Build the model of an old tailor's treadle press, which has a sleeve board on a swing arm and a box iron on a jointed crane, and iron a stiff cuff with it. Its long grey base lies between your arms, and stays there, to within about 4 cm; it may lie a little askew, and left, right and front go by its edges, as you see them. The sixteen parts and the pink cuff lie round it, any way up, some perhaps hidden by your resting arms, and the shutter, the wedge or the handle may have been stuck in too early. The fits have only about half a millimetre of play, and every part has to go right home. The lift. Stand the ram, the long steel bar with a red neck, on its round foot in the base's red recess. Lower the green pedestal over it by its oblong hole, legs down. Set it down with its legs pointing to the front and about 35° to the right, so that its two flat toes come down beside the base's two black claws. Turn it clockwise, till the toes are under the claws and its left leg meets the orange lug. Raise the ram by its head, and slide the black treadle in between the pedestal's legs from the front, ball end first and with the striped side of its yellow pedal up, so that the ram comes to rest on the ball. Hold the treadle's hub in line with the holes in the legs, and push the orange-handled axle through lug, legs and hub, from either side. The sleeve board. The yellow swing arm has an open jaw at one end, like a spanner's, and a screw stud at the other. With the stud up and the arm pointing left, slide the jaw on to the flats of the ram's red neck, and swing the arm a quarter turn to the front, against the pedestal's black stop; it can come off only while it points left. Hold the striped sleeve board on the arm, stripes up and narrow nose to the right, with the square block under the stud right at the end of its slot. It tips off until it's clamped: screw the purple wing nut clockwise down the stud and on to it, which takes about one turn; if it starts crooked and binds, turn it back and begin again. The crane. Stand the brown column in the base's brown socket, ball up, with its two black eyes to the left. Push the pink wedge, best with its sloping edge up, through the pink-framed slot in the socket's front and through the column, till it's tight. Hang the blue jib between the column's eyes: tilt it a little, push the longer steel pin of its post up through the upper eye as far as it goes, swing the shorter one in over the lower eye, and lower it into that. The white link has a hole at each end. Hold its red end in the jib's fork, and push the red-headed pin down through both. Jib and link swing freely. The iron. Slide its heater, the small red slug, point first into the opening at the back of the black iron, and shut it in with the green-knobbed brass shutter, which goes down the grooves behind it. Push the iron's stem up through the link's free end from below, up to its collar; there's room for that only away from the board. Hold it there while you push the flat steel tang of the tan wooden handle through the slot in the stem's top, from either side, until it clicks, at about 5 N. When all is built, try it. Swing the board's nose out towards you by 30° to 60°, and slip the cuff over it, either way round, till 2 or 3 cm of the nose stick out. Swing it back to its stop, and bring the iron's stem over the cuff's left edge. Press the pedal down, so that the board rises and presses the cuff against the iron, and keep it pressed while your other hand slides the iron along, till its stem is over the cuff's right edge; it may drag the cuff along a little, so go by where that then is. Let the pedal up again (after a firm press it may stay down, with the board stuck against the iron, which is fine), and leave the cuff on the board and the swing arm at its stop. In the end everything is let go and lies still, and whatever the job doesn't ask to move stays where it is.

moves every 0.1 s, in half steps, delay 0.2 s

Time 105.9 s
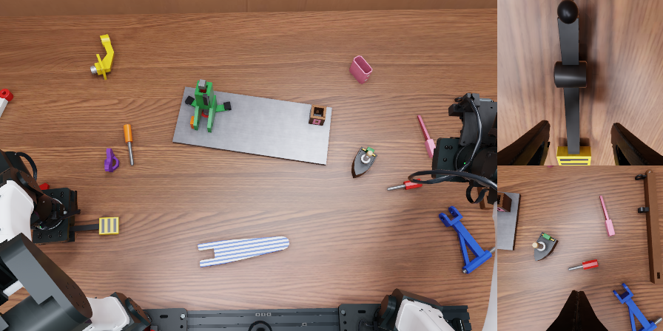C571 R583671316502589545600501494000 L407720295504600502491499600046

L512526484
L514526482495498497500
L514524482495498497500
L512520484495500497500
L512514484495500497500
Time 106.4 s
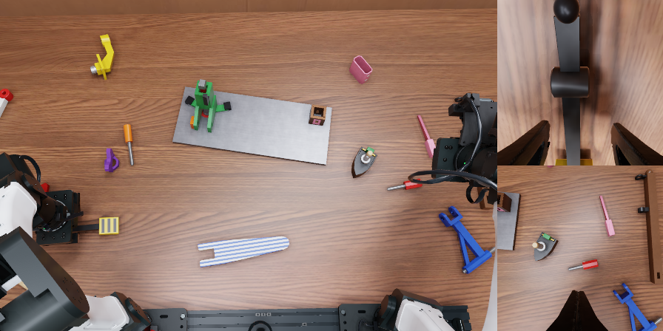C571 R583671316502589545600501494000 L407723295504600502491499600046

L512512484495500497500
L514510485495500497500
L514510485495498497500
L512510484495498497500
L512510484495500497500
L514510485495500497500
L514510485495500497500
L514510485495500497500
L512510484495500497500
L512510484495500497500
L511508488
L509508489
